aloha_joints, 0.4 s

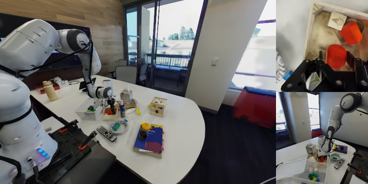R joints 8 51 -1 -117 -10 169 58, 545 73 39, 2 -3 -100, 67 74 -1, 57. Camera -7 -537 643, 78 45 -43, 50 -87 -1
[0.140, 0.886, -0.023, -2.046, -0.170, 2.943, 1.008, 0.65]

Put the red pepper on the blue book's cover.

[0.111, 0.904, 0.001, -2.017, -0.166, 2.932, 0.971, 0.19]
